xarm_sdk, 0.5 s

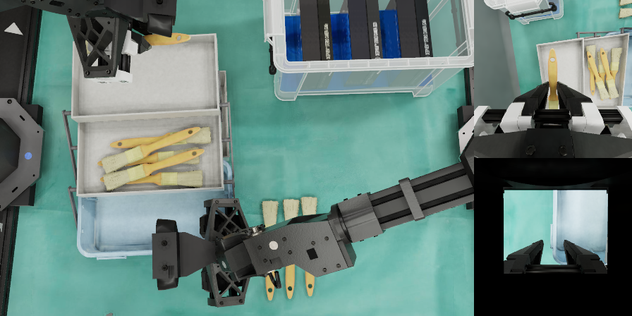R -166 67 68, -3 42 -91, 100 6 0, 36. L 119 139 244, 12 -33 -94, -99 4 -14, 13. Camera -150 0 799, 18 3 -98, 1 -100 -2
right.set_servo_cartesian([-166.3, 66.6, 68.3, -179.8, -24.6, 93.4])
right.set_gripper_position(477)
left.set_servo_cartesian([119.3, 139.3, 243.8, -171.3, -18.7, -95.0])
left.set_gripper_position(177)

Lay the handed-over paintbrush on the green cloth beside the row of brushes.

right.set_servo_cartesian([-151.8, 37.5, 121.8, -179.4, -32.3, 100.1])
right.set_gripper_position(542)
left.set_servo_cartesian([80.9, 112.7, 277.4, -159.2, -33.3, -111.3])
left.set_gripper_position(0)
